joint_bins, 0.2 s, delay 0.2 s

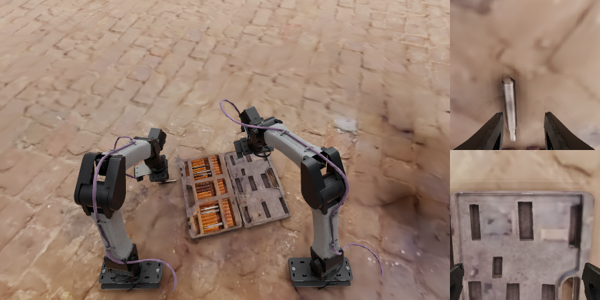R joints 27 118 96 -49 5 13, 425 -108 112, 32 6 -95, 23 -97 1, 90. L joints -9 112 70 -45 1 -109, 351 253 35, 6 -2 -100, 98 18 5, 31. Camera -121 0 933, 56 0 -83, -1 -100 0

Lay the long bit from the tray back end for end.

128 128 128 128 128 128 255 128 129 127 129 128 128 86
